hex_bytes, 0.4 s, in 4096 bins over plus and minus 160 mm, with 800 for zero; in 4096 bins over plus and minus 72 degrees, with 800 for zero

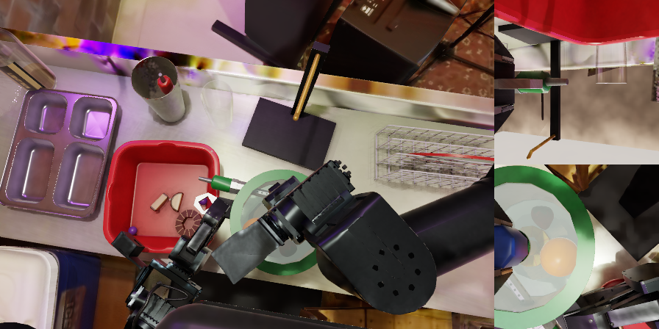R 68 607 52, 0 100 0, -61 0 79, 40. L -47 662 71, 54 0 84, 0 -100 0, 42. Camera 802, 0 97 23, 100 0 0

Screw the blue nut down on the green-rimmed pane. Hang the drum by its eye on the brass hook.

8028077FA7F980480B7F0800800800800800800FFF
